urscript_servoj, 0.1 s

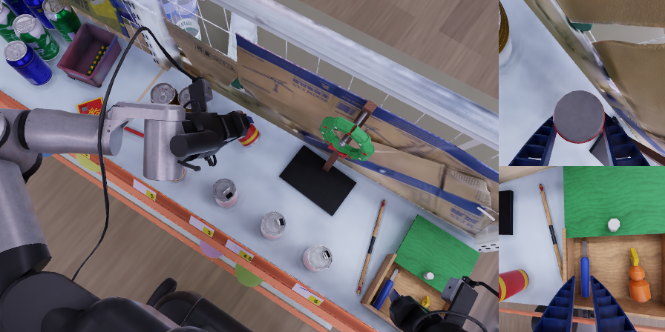R joints 14 -98 -17 -136 -88 56 -40, 321 -275 67, 36 23 -90, -6 -96 -26, 20. L joints -61 77 -54 -122 56 63 -29, 469 191 68, 59 -15 -80, 60 -57 56, 52. Camera 201 4 843, 25 15 -96, 52 -85 0
servoj([0.2410, -1.7148, -0.2958, -2.3779, -1.5310, 0.9782, -0.6908]) # right
rq_move(205) # right
servoj([-1.0693, 1.3393, -0.9439, -2.1337, 0.9836, 1.0978, -0.5088]) # left
rq_move(126) # left

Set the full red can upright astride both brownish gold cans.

rq_move(206) # right
servoj([-1.0465, 1.3213, -0.8331, -2.1102, 1.1720, 1.1686, -0.6726]) # left
rq_move(151) # left
